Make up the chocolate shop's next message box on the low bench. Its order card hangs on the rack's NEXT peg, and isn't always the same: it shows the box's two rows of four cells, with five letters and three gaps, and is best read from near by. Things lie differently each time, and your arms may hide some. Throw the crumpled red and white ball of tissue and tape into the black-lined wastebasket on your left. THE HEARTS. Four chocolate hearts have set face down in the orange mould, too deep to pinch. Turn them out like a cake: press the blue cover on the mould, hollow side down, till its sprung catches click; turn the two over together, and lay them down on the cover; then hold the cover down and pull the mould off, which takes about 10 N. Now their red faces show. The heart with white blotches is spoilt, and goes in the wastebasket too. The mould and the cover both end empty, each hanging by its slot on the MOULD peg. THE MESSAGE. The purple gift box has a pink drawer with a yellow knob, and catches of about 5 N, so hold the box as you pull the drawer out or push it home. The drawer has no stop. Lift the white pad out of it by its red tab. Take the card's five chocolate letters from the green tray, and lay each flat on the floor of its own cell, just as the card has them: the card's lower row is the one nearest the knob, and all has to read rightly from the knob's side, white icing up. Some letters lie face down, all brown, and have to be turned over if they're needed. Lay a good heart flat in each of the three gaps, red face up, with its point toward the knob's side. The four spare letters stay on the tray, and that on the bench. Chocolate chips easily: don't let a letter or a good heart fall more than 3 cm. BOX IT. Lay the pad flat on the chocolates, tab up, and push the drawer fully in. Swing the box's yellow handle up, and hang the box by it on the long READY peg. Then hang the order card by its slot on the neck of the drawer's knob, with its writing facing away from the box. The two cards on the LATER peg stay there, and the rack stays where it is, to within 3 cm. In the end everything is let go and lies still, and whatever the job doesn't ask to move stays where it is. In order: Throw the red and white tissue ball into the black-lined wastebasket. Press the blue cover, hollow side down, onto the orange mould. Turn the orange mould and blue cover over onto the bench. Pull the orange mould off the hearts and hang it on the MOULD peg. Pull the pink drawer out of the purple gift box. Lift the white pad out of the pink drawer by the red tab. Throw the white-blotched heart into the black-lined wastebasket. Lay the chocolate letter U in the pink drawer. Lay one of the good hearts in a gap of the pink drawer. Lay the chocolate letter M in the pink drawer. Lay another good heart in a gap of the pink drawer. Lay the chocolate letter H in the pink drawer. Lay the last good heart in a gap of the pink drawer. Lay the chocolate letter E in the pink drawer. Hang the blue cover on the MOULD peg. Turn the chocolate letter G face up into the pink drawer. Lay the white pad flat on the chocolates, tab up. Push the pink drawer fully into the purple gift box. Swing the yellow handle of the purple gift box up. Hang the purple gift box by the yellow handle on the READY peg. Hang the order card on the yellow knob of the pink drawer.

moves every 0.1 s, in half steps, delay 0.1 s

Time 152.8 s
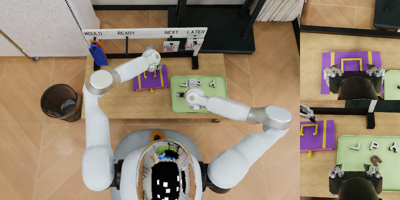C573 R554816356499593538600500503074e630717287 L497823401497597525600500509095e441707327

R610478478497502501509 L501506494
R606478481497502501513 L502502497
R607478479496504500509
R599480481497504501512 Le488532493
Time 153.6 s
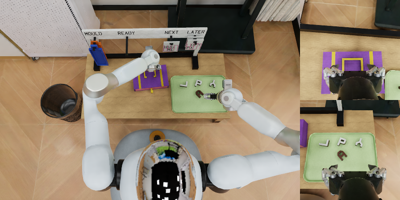C573 R594809350501594535600499500100e645704258 L497823400498597524599500510095e437714325

R503500495
R493500496
R493500496
R495500497
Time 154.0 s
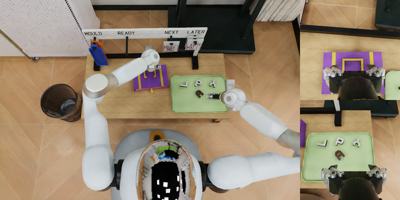C573 R597809350501594535600499500101e645703256 L496823400497597524599500510095e437715325

R495500497
hold
hold
hold
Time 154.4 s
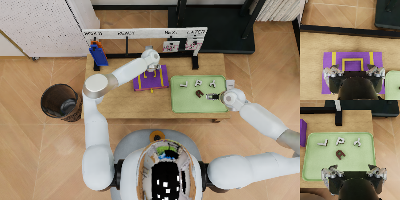C573 R596809350500594535600500500101e645703256 L496823400497597524599500510095e437715325

hold
L500512512
L497524524
L496534518
L495536509
L497526501500498500495e506526494
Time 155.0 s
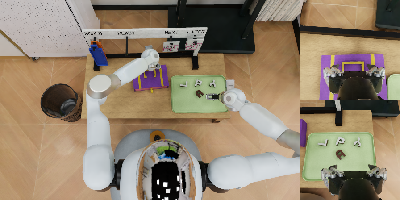C573 R596809350500594535600500500101e645703256 L496828403498597524600500510095e440718325

L500512500500498500495e501520494
L502504501499498497474
L498500503500498500477
L498500503500498500485
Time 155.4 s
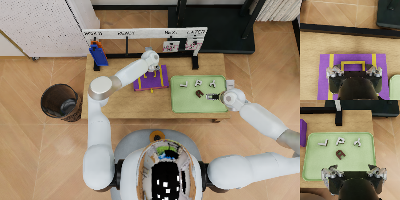C573 R596809350500594535600500500101e645703256 L496830403498597524599500510082e441721324

L499500502500500500490
L498496503511500502490
L498490503522500502490
L501484494536500503490
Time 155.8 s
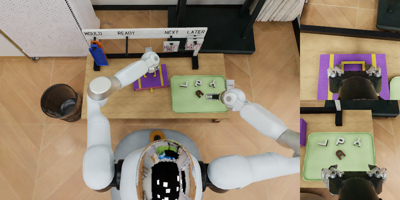C573 R596809350500594535600500500101e645703256 L496830404497595530599500511080e439721324

L502480492543502506490
L513482480546504505490
L516482477549504504490e470536479
L514484473551504505490e482548480
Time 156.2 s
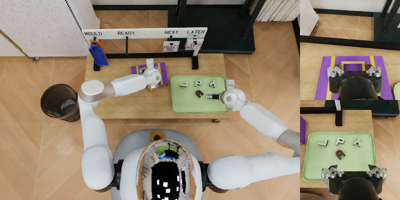C573 R596809350500594535600500500101e645703256 L495825405492579561599501512080e430723322

L511488471549502504490
L511492471546502505490
L510492476546502505490
L511496479536502503490e515554479
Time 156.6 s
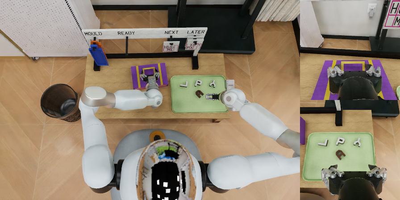C573 R596809350500594535600500500101e645703256 L495820402490550586599500512080e430731318

L505500484524502503490e505556473
L496502495512498500514
L496500500503498499511
L499496502501498498507
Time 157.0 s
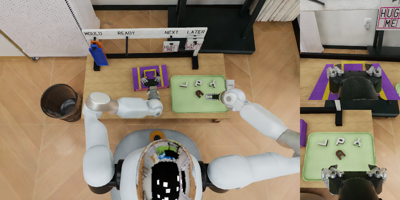C573 R596809350500594535600500500101e645703256 L496820399490536593599500510085e432740314

L501498503e490524482
L501500503489500498500e478518482
L494510501478498498500
L504494509470500496500
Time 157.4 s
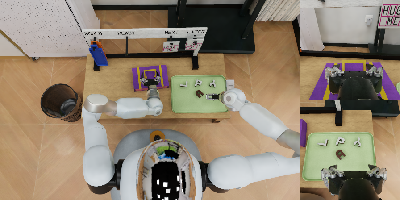C573 R596809349500594535600500500101e645703256 L496822399489542590599501511089e429741313

L505492510462500493500
L504484517469500493500
L505484515477502495500
L504492509489502498500e492500498
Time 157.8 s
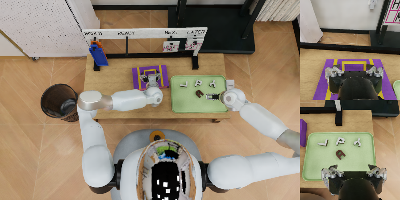C573 R596809349500594535600500500101e645703256 L496822400491564577599500511089e425736315

L501490510e497510493
hold
hold
L498496503
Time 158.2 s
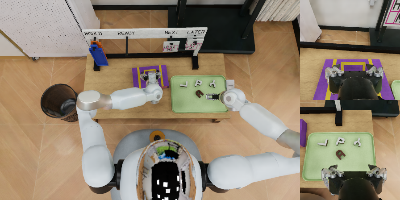C573 R596809349500594535600500500101e645703256 L496822401492566575599500511089e425735314

L498496503
hold
hold
hold
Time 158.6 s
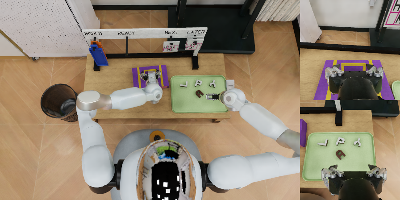C573 R596809349500594535600500500101e645703256 L496821401492565575599500511089e424736314

L500500500500500500479
L501500498500500500479
L501500498500500500486
L500500500500500500490
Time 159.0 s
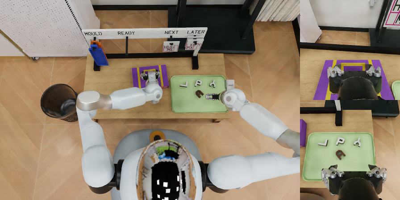C573 R596809349500594535600500500101e645703256 L496821401492565575599500511080e424736314

L502498497509500501490
L501494494518500502490
L506494487528500503490
L508492484537502504490
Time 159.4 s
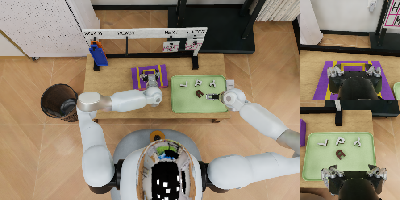C573 R596809349500594535600500500101e645703256 L495820401490557582599500512080e425738313

L510496476542502505490
L506498475546500505490e527564467
L506500478543500506490e528576454
L498508477539498505490
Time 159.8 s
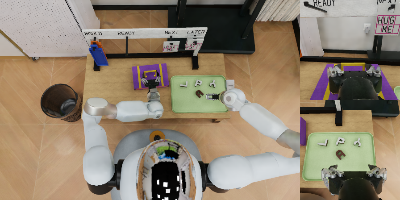C573 R596809349500594535600500500101e645703256 L497816397490526596599500510080e430747309

L497504486531498503490
L498504492524500503490e518550459
L499480497512502503490e486536461
L494466499
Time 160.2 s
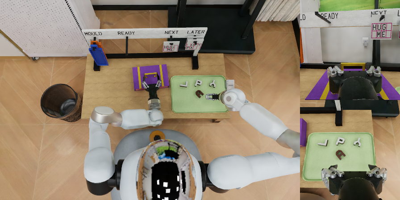C573 R596809349500594535600500500101e645703256 L497816394490505599599500510080e434757301

L493438503499502497490
L498422503499506497490e443494481
L476410504499506497490e423494469
L456410499499504494490
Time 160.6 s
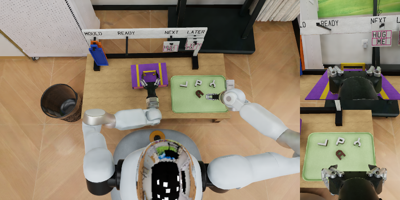C573 R596809349500594535600500500101e645703256 L495805394492507599600502508080e424756298

L446400500500506496490
L446392500502508497490e405458467
L439390500501508498490e406460454
L436396498499506497490
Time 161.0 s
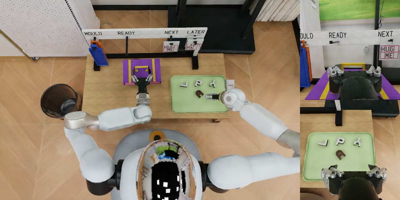C573 R596809349500594535600500500101e645703256 L483787393496509600600501504080e405749292

L433404501502506497490
L433410506504506498490
L439436507
L453452508e464476466
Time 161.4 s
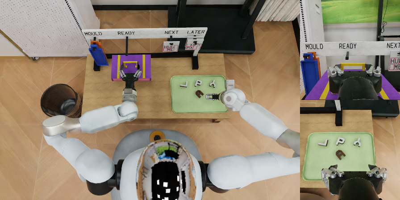C573 R596809349500594535600500500101e645703256 L468772393499510600600501501080e390738284

L480472506e485494479
L493486503
L506492501
L506492501
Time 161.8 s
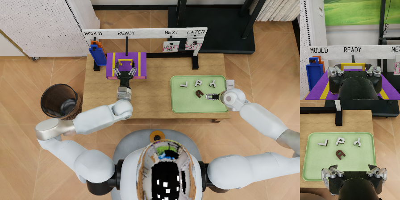C573 R596809349500594535600500500101e645703256 L463768394499509600600501501080e385735281

L506490501
L506490501
L503492502
L502494501
L502496501
hold
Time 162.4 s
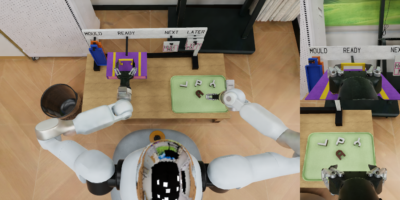C573 R596809349500594535600500500101e645703256 L464767394500509600600500500080e386735281

hold
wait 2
L501498522
L503496542
L499496556
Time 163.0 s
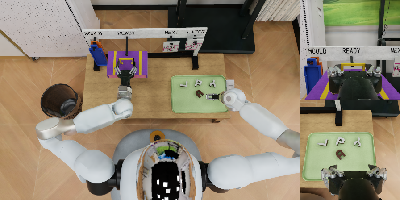C573 R596809349500594535600500500101e645703256 L465767397500509600600500500080e386735282

L495500553
L495502539
L494504532
L497506528
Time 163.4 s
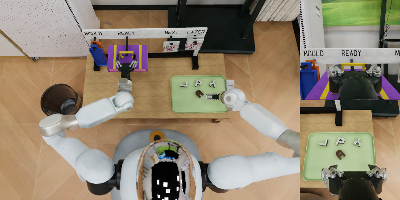C573 R596809349500594535600500500101e645703256 L465766406500508600600500500080e389736286

L496506526
L496506521e510512504
L496510514e507514500
L496516507
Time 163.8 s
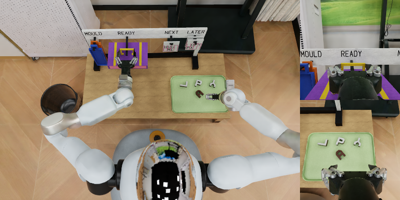C573 R596809349500594535600500500101e645703256 L465766410500508600600500500080e391737287

L498518503
L499516502
L500518500
L500520500
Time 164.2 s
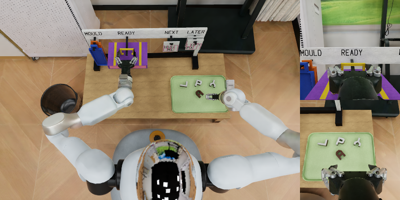C573 R596809349500594535600500500101e645703256 L464768411500508600600500500080e392738287

L500514500
L498508499
L498506499
L498506499
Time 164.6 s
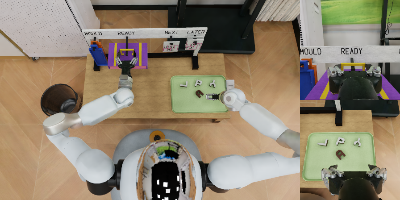C573 R596809349500594535600500500101e645703256 L464770411500508600600500500080e392739287

L498506499
L498504499
L498504499
L498504499
L498504499
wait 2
L498502499498498499517
L498502499498498499517
L500502500500500500513
hold
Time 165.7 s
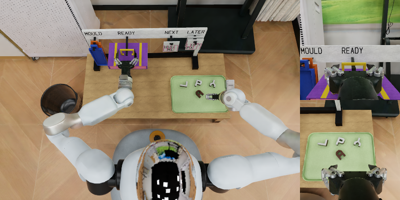C573 R596809349500594535600500500101e645703256 L464770411499508600600500501094e392739287

L503498480
L501496461
L505496439
L507496431
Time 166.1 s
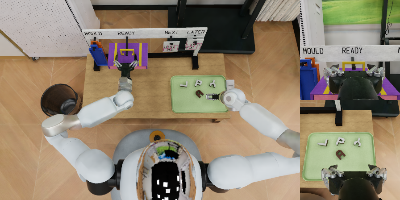C573 R596809349500594535600500500101e645703256 L464770406499508600600500501095e391739285

L550502446
L589506466
L618510484e574566529
L617514497498502499500e586572527
